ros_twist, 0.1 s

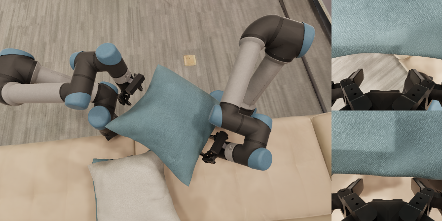R -231 -193 681, 33 42 -85, 75 -67 -4, 85. L 44 110 744, -20 -15 -97, -75 66 5, 85. Camera -294 10 1534, 30 -5 -95, -15 -99 0

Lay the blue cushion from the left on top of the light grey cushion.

right_twist: {linear: {x: -0.029, y: -0.005, z: -0.005}, angular: {x: 0.06, y: -0.02, z: 0.07}}
right_gripper: {position: 0.085}
left_twist: {linear: {x: -0.053, y: 0.012, z: 0.022}, angular: {x: 0.07, y: 0.00, z: 0.11}}
left_gripper: {position: 0.085}
